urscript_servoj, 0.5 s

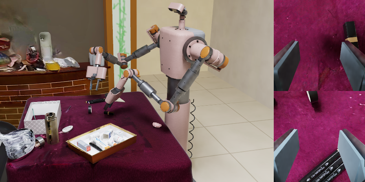R joints 144 -61 -118 -85 62 96 -25, 544 -271 137, 29 39 -88, 82 -58 1, 40. L joints -119 -100 150 -92 -11 85 -20, 508 -28 84, 36 -37 -86, -72 -70 0, 43. Camera 945 1739 857, -32 -88 -34, -94 34 0
servoj([2.5197, -1.0629, -2.0585, -1.4773, 1.0778, 1.6809, -0.4363]) # right
rq_move(123) # right
servoj([-2.0701, -1.7516, 2.6197, -1.6010, -0.1891, 1.4776, -0.3487]) # left
rq_move(116) # left

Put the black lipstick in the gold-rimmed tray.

servoj([-2.0348, -1.8863, 2.7243, -1.4768, -0.0477, 1.4573, -0.5128]) # left
rq_move(113) # left
